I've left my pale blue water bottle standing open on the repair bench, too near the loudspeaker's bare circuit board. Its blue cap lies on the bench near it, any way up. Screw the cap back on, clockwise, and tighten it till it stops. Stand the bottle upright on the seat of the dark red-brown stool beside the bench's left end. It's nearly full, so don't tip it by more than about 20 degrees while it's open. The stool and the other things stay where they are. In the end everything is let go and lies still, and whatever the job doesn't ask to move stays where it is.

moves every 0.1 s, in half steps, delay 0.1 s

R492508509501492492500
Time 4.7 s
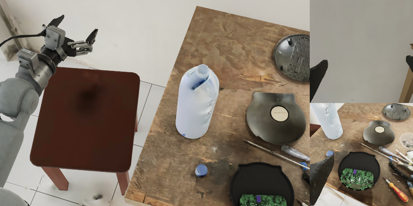C566 R584711290491558581599499511101e542683156 L456745422540520589591502459100e391745272

R484516516501484486500
R468530527501472476494e528468505
R460540536501464467494e536466509
R451552541502456459490
R445554543504450455493
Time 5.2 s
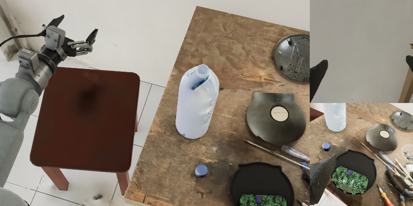C566 R579717297487559580592477532096e547680158 L456745422540520589591502459100e391745272

R442554543505446454491
R444554542505446454493
R447554537504446455491
R447552537504446455493
R449552535507446455491
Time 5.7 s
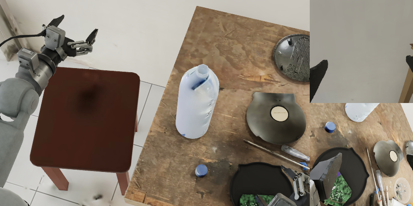C566 R566730308477563574549442565084e561675167 L456745422540520589591502459100e391745272

R449552532507444455494
R451552528505444456491
R452548527507444458494
R455548524507442458491
R457548523507442458493
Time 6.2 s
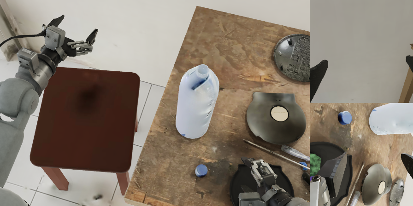C566 R552743317468571563479430568071e576669183 L456745422540520589591502459100e391745272

R461546522505442459491
R463544518505442459493
R467540517506442461491
R466540513506442461494
R472540510506440461492
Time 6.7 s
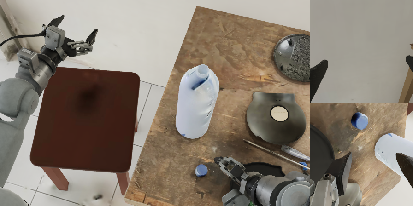C566 R543754322468580551425446537058e587663203 L456745422540520589591502459100e391745272

R472536508505440462495
R478532505505440462500
R477530504505440462500
R482526500504442465500
R482522497504442468500
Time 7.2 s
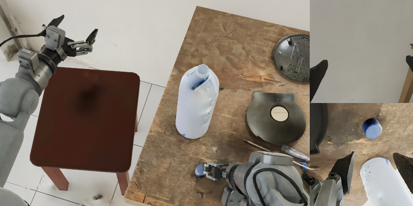C566 R538762324473588539404477486054e591658220 L456745422540520589591502459100e391745272

R486518496502450472500
R488514495501456476500
R491510495499468483500
R492506496500476487500e498470535
R496502498501484492500e498468528
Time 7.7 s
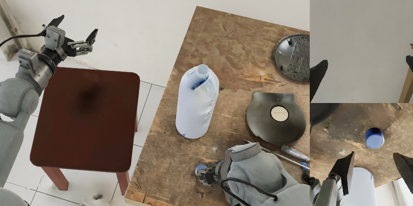C566 R536765323479592532411495455054e592655230 L456745422540520589591502459100e391745272

R499500498500490494500
R499500498500494497500
hold
hold
hold
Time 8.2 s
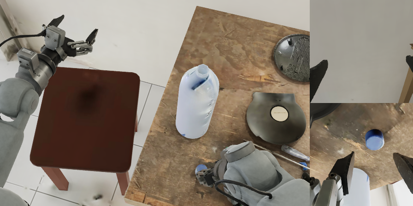C566 R536765322480593531414498449054e591651235 L456745422540520589591502459100e391745272

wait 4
R497518500
R496536498
R499552498
R498554504e493488560
R500544506e492484559
R504532505
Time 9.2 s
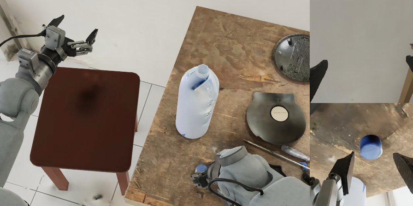C566 R533774323479593531414498448054e591650242 L456745422540520589591502459100e391745272

R507516505499502498460
R504508499499502498460
R504502502500502500460
R503502500500502500469
R503502500500500500469
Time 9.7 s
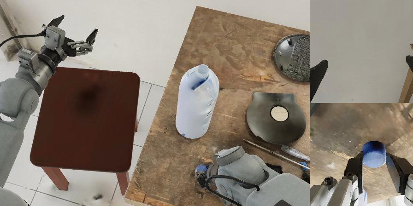C566 R533777324480593531414498449032e590649247 L456745422540520589591502459100e391745272

R503502500500500500469
hold
R504500502
R504502502
R504502502
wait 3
R496484514496494498490
R489468527492488494490
R490428545496480493490 Le468492511
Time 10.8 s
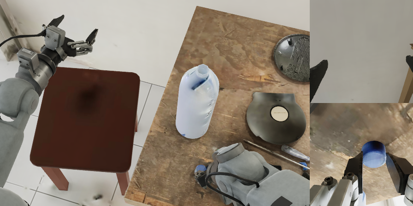C566 R532775325480594526416497445032e589645248 L456745422540520589591502459100e390745272

R497400549499472493490e473414527 Le459490513
R512372545509466495490e475396489 L521496485501510502500
R525356536513462497490 L544494468502520499500
R531352521511462501490 L569492445503532497500
R532348523511460504490e479426437 L584494429503540497500e445482509
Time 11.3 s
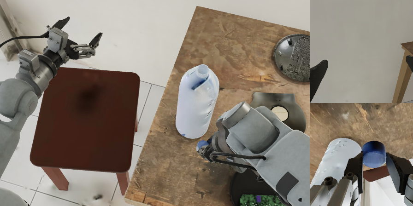C566 R533745332473594522439501421032e584628247 L463744416551519584585501447100e382743275

R540350529508462504490e471424459 L602492410503550497500e443480516
R551354536507466499490 L611490399504554499500
R545356551507468496490 L612484393503556497500
R535358560506470495490 L609484390502556496500
R508362574506468495490 L599484391503554497500
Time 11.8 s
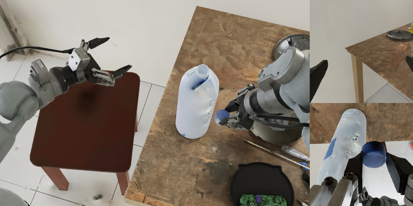C566 R541713338465592515465503406032e578614242 L488741392582516555555500417100e374740279

R491370583505466496490 L598486387503554497500
R465398579502464499490 L586484397503548497500
R452422574503466500490 L575486409502542496500
R449462548497468503490e444480583 L559488424502534496500
R456486532491472502490e448488578 L549492438502528499500
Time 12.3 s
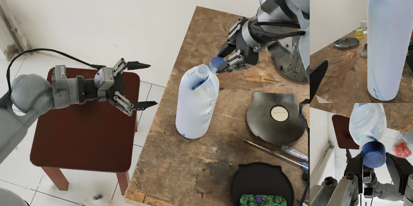C566 R534687355463593505497504400032e566605260 L509737365598513516516501401100e375737288

R479508512490482501490 L535494458502520499500
R488510505493488501490 L524494472502514499500
R494506500496494501490 L510498487
R494500502 L505498496
Re493492501
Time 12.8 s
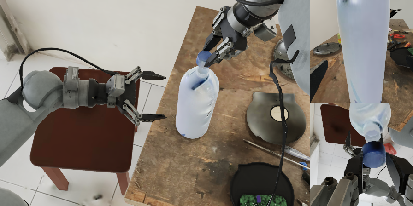C566 R529688357462592494510498401032e560604271 L515737357599512503503502400100e378736293

Re492492499
hold
hold
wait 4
L523500499
L545500501
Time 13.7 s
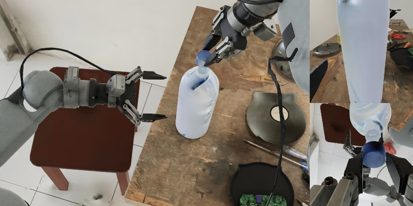C566 R529688357462592494510498401032e559604271 L516736357599512503502502400100e380737294

L561500501
L562502503
L564502501
L564504501
L551504502
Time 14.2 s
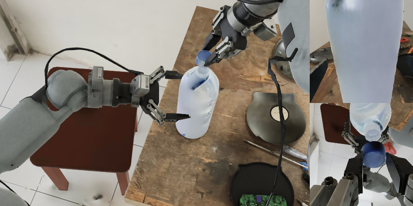C566 R529688357462592494510498401032e559604271 L530736357599511502502502400100e389738297

L538504502e514490522
L518504503498498501460e498490520
L504506502501500502460
L497504503501500502460
L498504501500500500460
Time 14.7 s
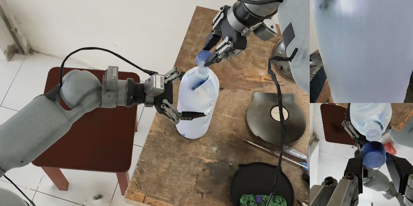C566 R529688357462592494510498401032e559604271 L537736357599511502502502400092e393737300

L497504503500498500460
L497504503
L498504501
L498504501
L497504503
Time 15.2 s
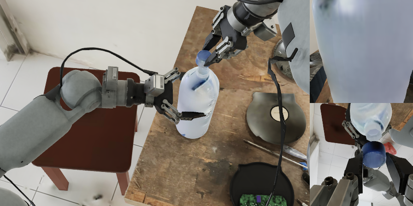C566 R529688357462592494510498401032e559604271 L537736357599511503503502400092e392737300

L497504503
L498504501
L498504501
L498504501
L498504501
L498504501
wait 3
R502512499
R502520496500500503490
R502526493
R505526493e497498500
R502524493e491494502
R503520495
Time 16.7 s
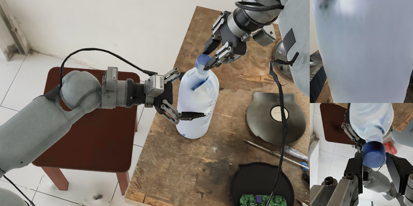C566 R529693357460592494510498401032e559604271 L537736357599511503503502400092e392737300

R500516497500500503490
R500516497
R500514494e491494502
R500512497e485490504
R503512497
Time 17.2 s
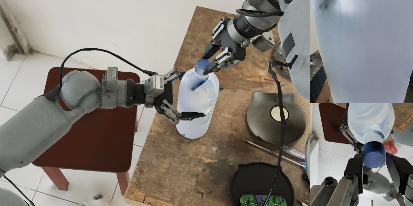C566 R529695356459591495510499401032e558604271 L537736357599511503503502400092e392737300

R502512499
R499512498
R500512497
R500514497
R502514499e490494506
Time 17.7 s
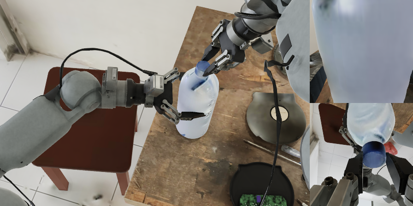C566 R529697356459591495510499401032e557603272 L537736357599511503503502400092e392737300

R502514499e487492506
R502512499
R500516497
R500514497499510498490
R502514496499520498490
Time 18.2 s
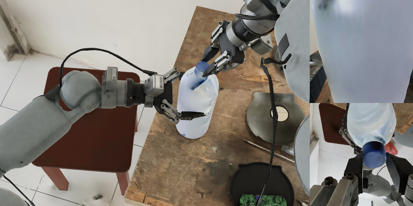C566 R529698357459591496508499400032e556602272 L537736357599511503503502400092e392737300

R502514496497530500490
R503514495497536500490
R502514493497538500490
R502514493499538498490
R502514493499538498490e492480472
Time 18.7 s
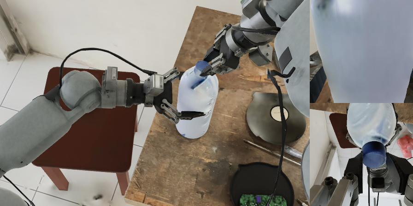C566 R528698357459591507481499402032e556598266 L537736357599511504503502400092e392737300

R502514493497536500490
R504514492497536500490
R504514492499538498490
R504514492499538498490
R504512492497536500490 L502500496
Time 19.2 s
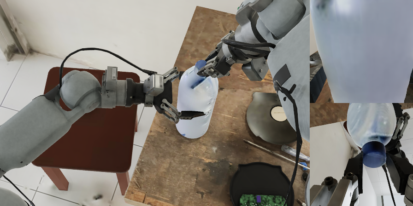C566 R528699358464591521448499414032e555594259 L537736358599511504504502400092e392737300

R504512492497536500490 L502500496
R504512492499538498490 L502500496
R505512491499538498490 L502500496
R505512491497536500490e468476490 L502500496
R505512491496536498490e453468497 L502500496
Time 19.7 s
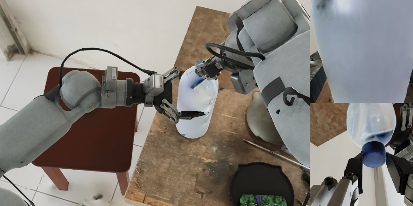C566 R527699358472590533420498439032e552590253 L537736358599511504504502400092e392737300

R506512492496536495490 L502500496
R506512492497536497490 L502500496
R505512491499536498490e444472502 L500500494
R505512491499536498490e435470507 L500500494
R508512491497536497490 L500500494
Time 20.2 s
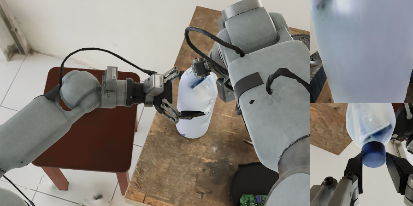C566 R527699359484590539406498466032e541584253 L537736358599511504504502400092e392737300

R507512489496536498490 L500500494
R506510492496536498490 L500500494
R506508492497536497490 L500500494
R506508492497536497490e491498505 L502500496
R506506492499536498490e508504504
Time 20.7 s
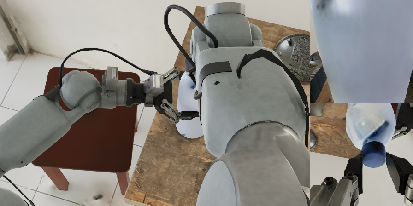C566 R528700359499591542400498503032e528579255 L537736357599511504504503400092e392737300

R503506495497536500490
R503506495497536497490
R505504496497536497490e502504514
R505504496499536498490e527512514
R502504496498536501490
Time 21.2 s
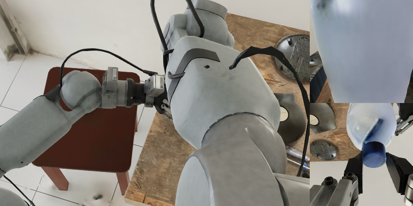C566 R528700359512591540406498533032e525579257 L537736357599511504503503400092e392737300

R503502497499536498490
R503502497497536497490e512512524
R504502499499530498490e539518522
R502504499498524501490
R502502499499512498490
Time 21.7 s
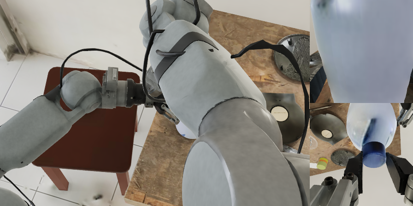C566 R528700359523591534420497561032e528581262 L537736357599511503503502400092e392737300

Re515508506
R503502497e523508502
hold
hold
R503502497
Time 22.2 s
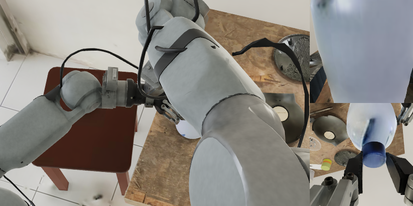C566 R528700359524591533422498563032e530583264 L537736357599511503503502400092e392737300

R503502497
R503502497
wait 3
R502502499500510500490
R502500499500520500490
R502500499499528498490e523518525
R503500500499532498490e534526531
R498502501500536503490
R498502501501536502490
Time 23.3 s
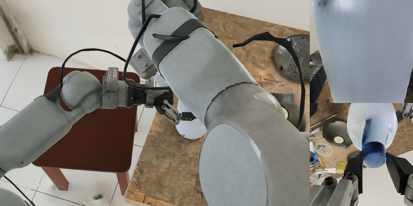C566 R529700359531591527438498579032e533586268 L537736357599511503503502400092e393737300

R500500500500536500490e510522534
R500500500500536500490e522528536
R498502501498536501490
R500502503498536501490 L497500503
R500500503500536500490e497520534 L497500503
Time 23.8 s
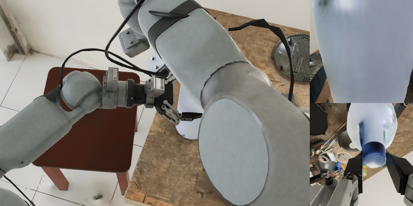C566 R529700359538591515467498594032e533590275 L537736356599511503503502400092e393737300

R501500502500538500490e500520531
R500502500500538500490
R501500502500536500490
R501500502500536500490
R504500502500538500490
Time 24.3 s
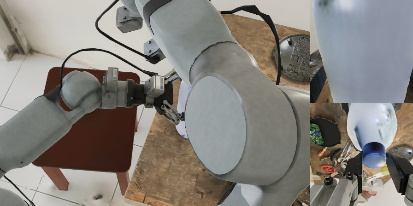C566 R529700359541591502499498600032e530594282 L537736356599511503503502400092e392737300

R504500502500538500490
R506500500502538499490
R506502500500532497490e463502518
R506502500499526498490e460500515 L498500504
R508500501499514498490 L498500504
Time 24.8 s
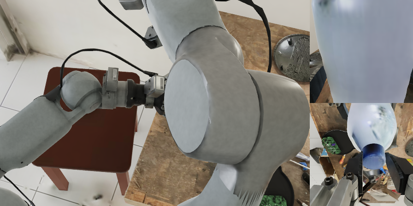C566 R529700359539591489530498595032e525596287 L537736356599511503502502400092e392737300

R508500501502506499490 L498500504
R506500500 L498500504
R506502500 L498500504
R506502500 L498500504
R506500500 L498500504
